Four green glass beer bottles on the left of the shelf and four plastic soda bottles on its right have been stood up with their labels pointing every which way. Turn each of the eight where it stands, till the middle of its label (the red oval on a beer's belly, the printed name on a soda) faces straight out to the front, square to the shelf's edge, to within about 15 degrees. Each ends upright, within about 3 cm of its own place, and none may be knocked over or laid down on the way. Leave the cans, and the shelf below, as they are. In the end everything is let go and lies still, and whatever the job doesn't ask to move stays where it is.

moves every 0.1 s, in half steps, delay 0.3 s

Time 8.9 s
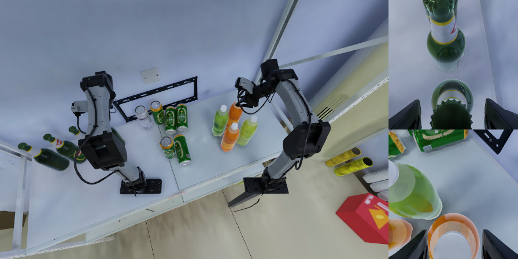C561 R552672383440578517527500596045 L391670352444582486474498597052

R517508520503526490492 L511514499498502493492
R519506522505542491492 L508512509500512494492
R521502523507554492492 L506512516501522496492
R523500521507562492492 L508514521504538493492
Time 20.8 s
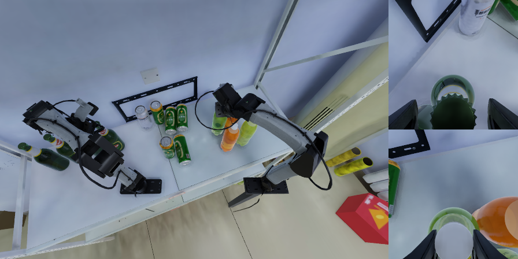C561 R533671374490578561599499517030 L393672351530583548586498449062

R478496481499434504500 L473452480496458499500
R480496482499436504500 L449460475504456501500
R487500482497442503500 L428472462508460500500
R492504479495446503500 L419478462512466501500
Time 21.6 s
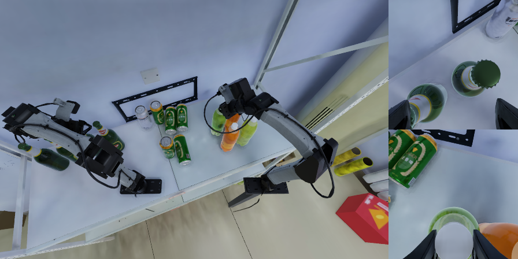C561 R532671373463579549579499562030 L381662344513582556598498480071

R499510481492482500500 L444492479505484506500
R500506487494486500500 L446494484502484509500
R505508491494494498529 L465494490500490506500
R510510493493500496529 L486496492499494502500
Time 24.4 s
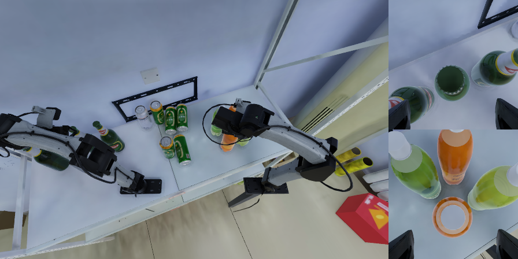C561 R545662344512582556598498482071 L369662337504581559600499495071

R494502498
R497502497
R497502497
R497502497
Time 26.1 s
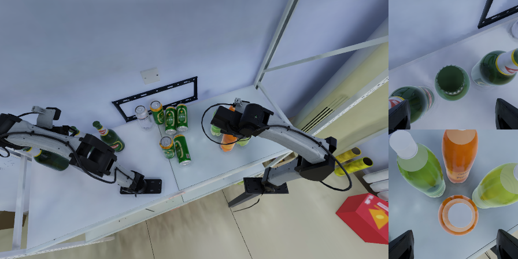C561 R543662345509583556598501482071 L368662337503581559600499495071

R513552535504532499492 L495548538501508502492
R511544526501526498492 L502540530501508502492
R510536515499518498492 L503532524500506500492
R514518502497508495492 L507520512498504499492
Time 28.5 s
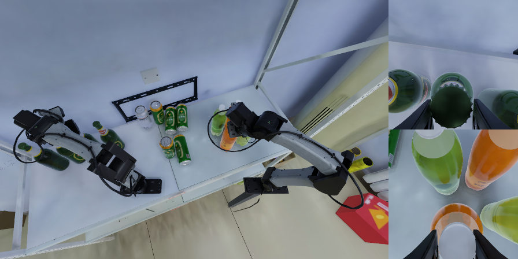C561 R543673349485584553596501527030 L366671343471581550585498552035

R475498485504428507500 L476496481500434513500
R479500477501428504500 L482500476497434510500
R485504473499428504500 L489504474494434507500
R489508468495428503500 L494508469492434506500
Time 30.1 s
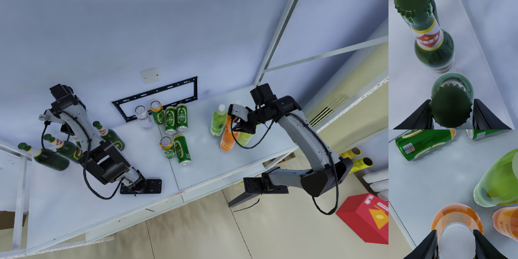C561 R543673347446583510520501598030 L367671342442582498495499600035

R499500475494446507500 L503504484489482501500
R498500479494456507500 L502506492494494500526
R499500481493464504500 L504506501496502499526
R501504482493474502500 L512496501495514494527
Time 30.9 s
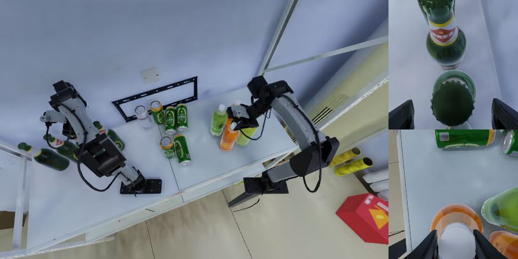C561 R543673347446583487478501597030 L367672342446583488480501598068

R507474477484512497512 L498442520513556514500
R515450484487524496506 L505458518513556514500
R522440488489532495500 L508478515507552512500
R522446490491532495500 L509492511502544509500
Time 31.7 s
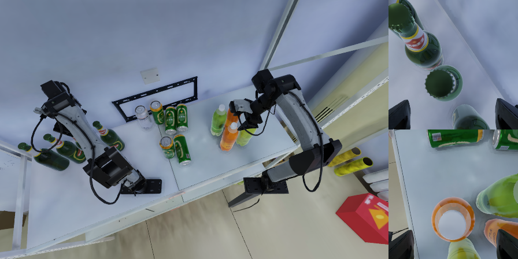C561 R546665349449585493488500599071 L371662344446583515521497598071

R518498503503516505500 L501490502504518509500
R515498504501512504500 L499492504504516509500
R512496495498512506500 L498494501504512509500
R512496487493510508500 L498492499504510509500
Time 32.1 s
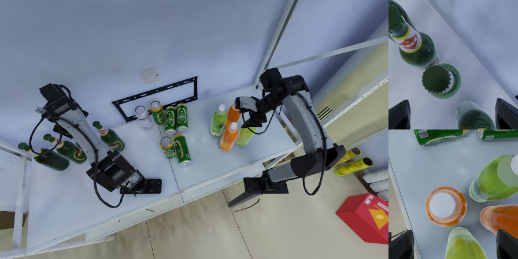C561 R551663351448586501500498600071 L372662343448583520531497595071

R511496478491510510500 L499492498504508509500
R507494477491508510500 L496490499504506509500
R498494477491504510500 L496492501504504509500
R494494477491502510500 L495492503502504509500
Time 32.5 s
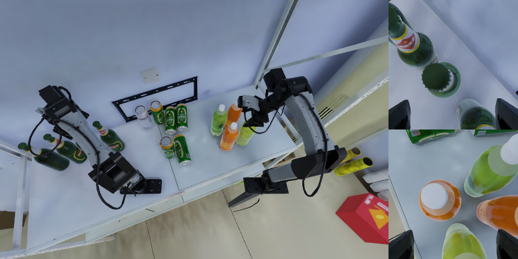C561 R554664353448586505505497600071 L373662343449583522535497593071

R492494479491502510500 L495492503502504509500
R492494479493502510500 L495494503504504509500
R492494479493502510500 L495492503504502509500
R492494479493502510500 L495492503504502509500
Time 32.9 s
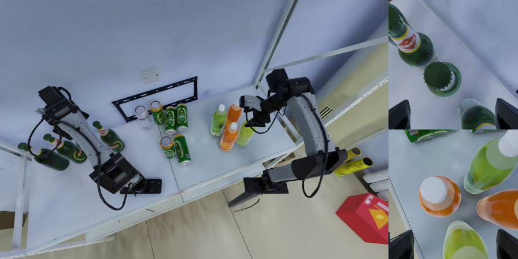C561 R555664352449586506507498600071 L373662342449583523536497593071

R491494481493500510500 L495492503504502509500
R491494481493500510500 L495492503504502509500
R491494481493500508500 L495492503504502509500
R493494481493500508500 L494492505504502509500
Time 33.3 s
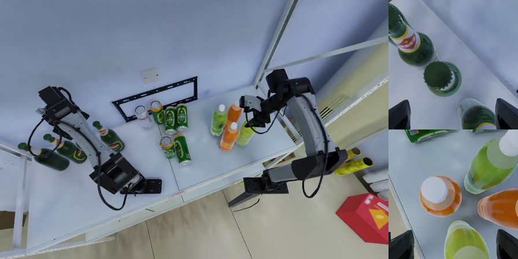C561 R555664352449586506508498600071 L373662342449583523537497593071

R491494481493500510500 L494492505504502509500
R491494481493500510500 L495492503502502509500
R491494481493500508500 L495492503502502507500
R493494481493500508500 L495494503500502506500
R493494481493500508500 L495494503500502506500
R490490483492508512500 L485492502499508512500
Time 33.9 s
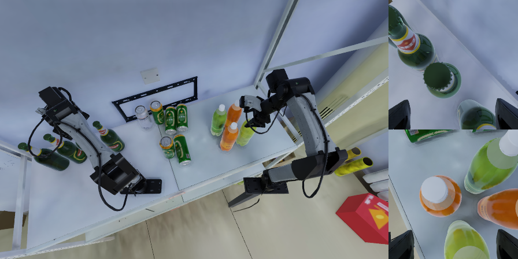C561 R555664352449586506508498600071 L373662342448582524537496593071

R488488484492514514500 L473492500497514516500
R505492497497530510500 L464506508502530515495
R522496511503542505500 L461520518507544510495
R530496513503552503500 L462534522508550507492
R530496511504556501500 L465538527506552508492
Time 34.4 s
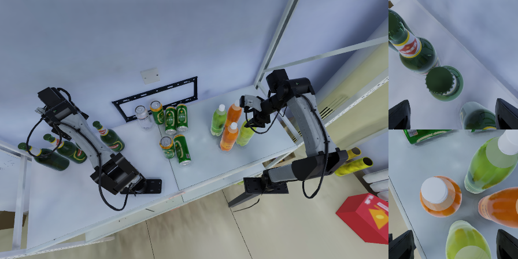C561 R555664352448585507512499599071 L371662342447581524540498592070

R527496506501558502500 L474530526504542507492
R526496503501560504500 L479524521502530507492
R528496504500560506500 L488514511498516506492
R528498504500560506500 L494508498495504503492
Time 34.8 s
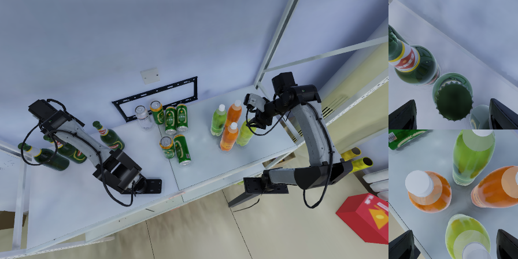C561 R559663353452585520534497594071 L366669341452581534554497584060

R527498506500560506500 L497504497497502503492
R527498506500558506500 L496504499497500503492
R527498506502558507500 L497504497497500503492
R526498503502556507500 L495504496497498503492
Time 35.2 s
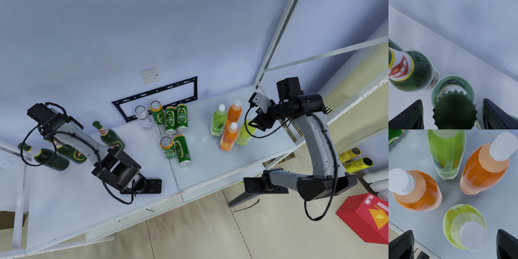C561 R564663353460585534559496581071 L365672341454581536560498580049

R524498503502552507500 L480498498498486508492
R522496502502550507500 L465492498497472512492
R516500496500536506500 L468496497495456511492
R510504488497526503500 L473500494493444508495
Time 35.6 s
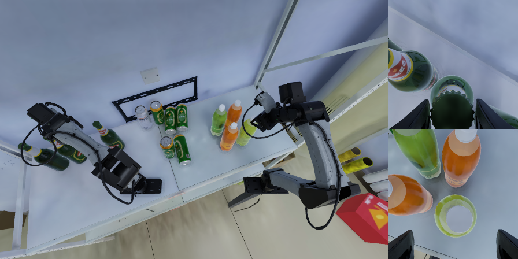C561 R568663353470585544579496562071 L365672342455581537560497580038

R499504489496512505500 L486504485490436505495
R490506491496500507500 L497508476489432503506
R490506491498498508500 L504508472489432503500
R492504493498498506500 L509508467489432503500
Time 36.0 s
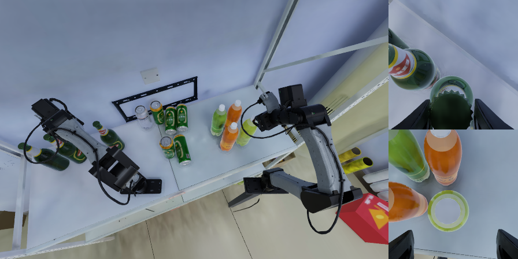C561 R571662353477585548588497548071 L364672343449581529547498588036

R490504493498498506500 L514506460489434503500
R492502493498498506500 L516506453489434503500
R492502493498498506500 L513504454487436502500
R492502493498498506500 L511502462489438503500
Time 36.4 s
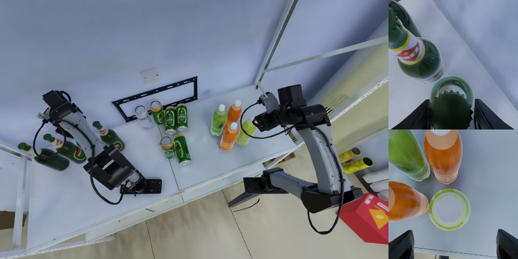C561 R571663352477585548588497547071 L365672343443581514521498598036

R491502495498498506500 L511502470489442503500
R491502495500498506500 L510502474489448503500
R491502495498498506500 L507500477489458503500
R493502496500498506500 L506500481489466501500
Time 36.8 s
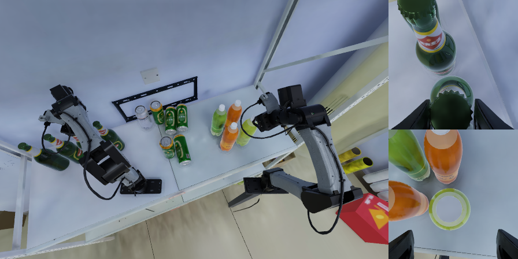C561 R571663352477585547588497547071 L366672342441581497493499600036

R493500496500498506500 L503500482489474501500
R493500496 L503502484489482501500
R493500496 L503504490492492500524
R493500496 L505504497494498498524
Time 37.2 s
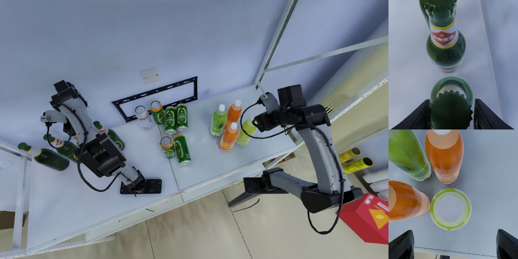C561 R571663352477585547588498547071 L366672342443581486474499597036

R493500496 L509494490491500495526
R493500496 L515486484485500494513
R495500496 L506458487487504494507
R495500496 L496436491488506497500
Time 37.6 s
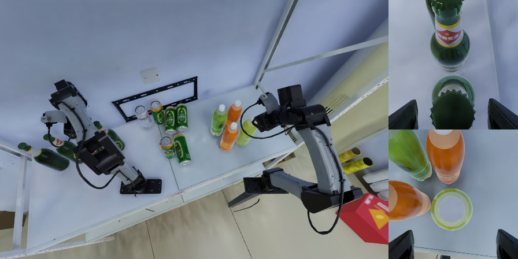C561 R570663352476585547588498548071 L367672341445582483470500595062

R495500496 L466446496497508503500
R493500496 L442470498502508507500
R493500496 L433498495503508505500
R495500496 L432500499502508507500
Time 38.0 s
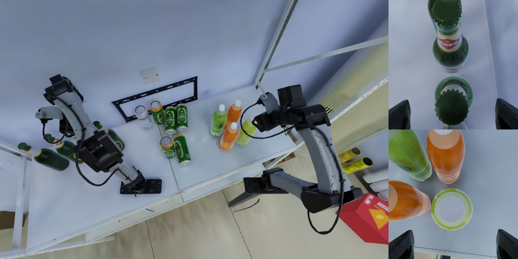C561 R570663352476585547588498548071 L366664342444581483471500596071

R495500496 L438500499502508507500
R495500496 L447498495500506506500
R493500496 L454498493498504506500
R495500496 L469498499497504503500
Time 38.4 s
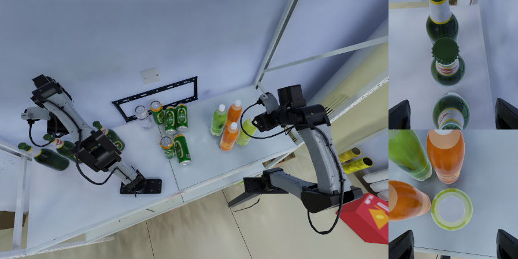C561 R570663352476585547588498548071 L357662339443581485471497596071

R495500496 L475498499
R495500496 L478496498497502503500
R493500496 L477496493
R493500496 L478496496
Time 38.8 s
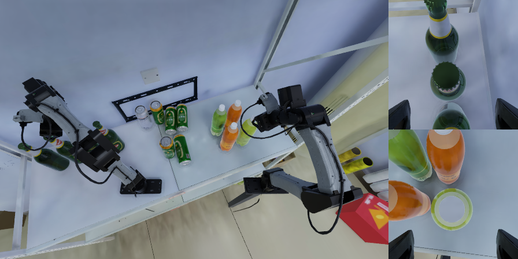C561 R570663352476585547588498548071 L351663337442580485472497596071

R495500496 L487496496497498503500
R496500499 L495498494495498503500
R496500499 L501498490493496502500
R496500499 L501498490491496502500
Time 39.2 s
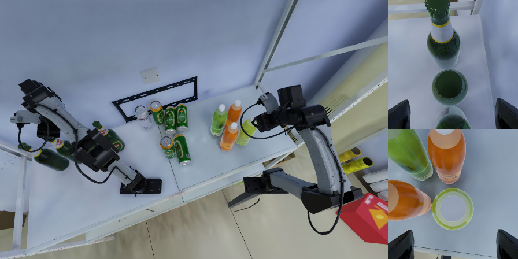C561 R570663352476585547588499548071 L349663336442580485471497596071

R496500499 L501498490491496502500
R496500499 L499496489493498502500
R496500499 L498496491493498502500
R496500499 L498496493493498504500
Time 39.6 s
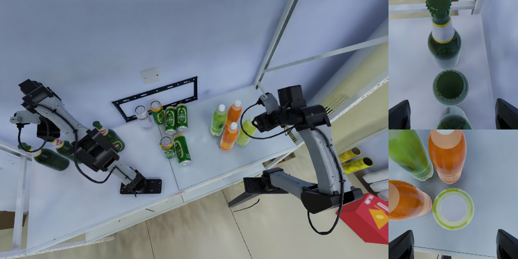C561 R570663352475585547588499548071 L350663335442580484471498596071

L498496493493498504500
L496496493493498504500
L498496493493498504500
L496496493493498504500
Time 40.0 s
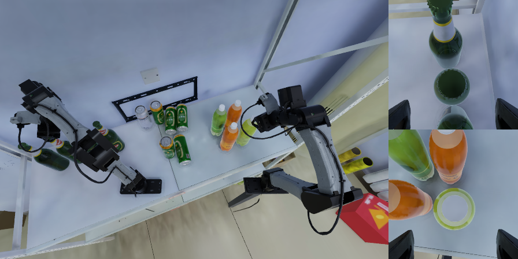C561 R570663351475585546588500548071 L350663335443580484471498596071

L496496493493498504500
L498496493493498504500
L498496493493498504500
L496496493493498504500
L498496493493498504500
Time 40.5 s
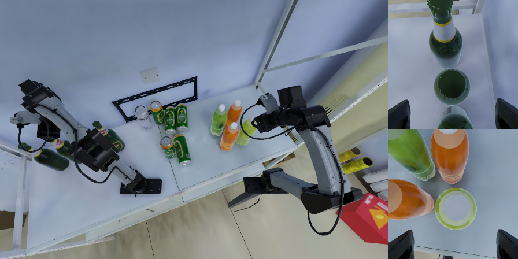C561 R569663351474585546587500549071 L350663335443580484471498596071

L498496493493498504500
R509494513505516497500 L485496496493498508500
R517488526511532497500 L473496499494498515500
R514500537511548497495 L470512504499502510495
R507514546511556499495 L471532508505504506495
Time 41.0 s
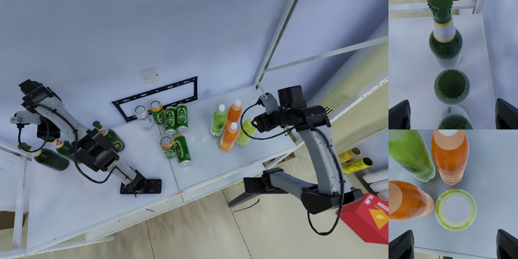C561 R569663352474584547588500548071 L350663335442580484471498596071

R500534544508558500492 L471544500501504502492
R497544545506560502492 L471546498501506502492
R498540535502546501492 L475530493498504506492
R498530529502534499492 L479514488496500507492
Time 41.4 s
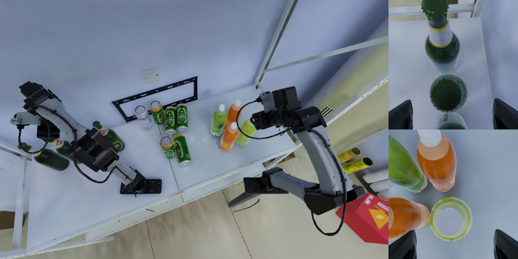C561 R569664355482583553595499532065 L347666335441579484471497596066

R503516511501518498492 L491500489494500505492
R501508496497506497492 L501496488495498503492
R504504495497502497492 L505498489493498502492
R505504497497500495492 L505498489493498502492
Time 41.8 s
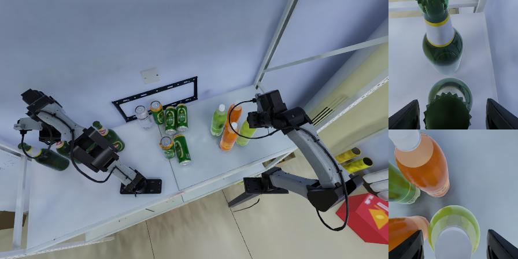C561 R567671358491584554599501515053 L344673334442580484471498596054

R503502497497498495492 L505496491494500500492
R501504496497496495492 L502496492494502500492
R488500499498484499492 L497494503499512504492
R479496500501472502492 L491492516505524506492
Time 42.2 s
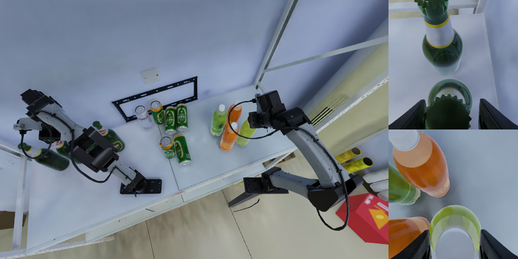C561 R567672358492584554599501513041 L344673334442580484471498596043

R477496500503458503492 L492492521505540506495
R476494497503446503492 L493490525505552506495
R476498489501438502492 L495488526504558507506
R478500483500434500495 L496488528504562507500
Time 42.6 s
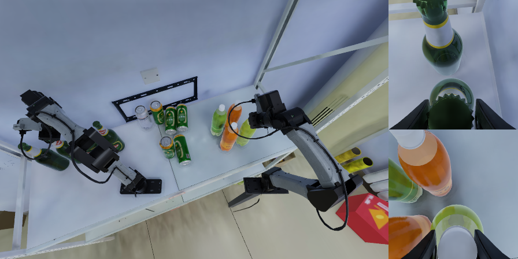C561 R566672358489584553598502519032 L344673334441580486476499597038

R479504477498432501506 L499488527504564507500
R481506472494432500500 L499486527504564509500
R483504472494432500500 L500486527505564510500
R483504474494434500500 L500486527505566510500
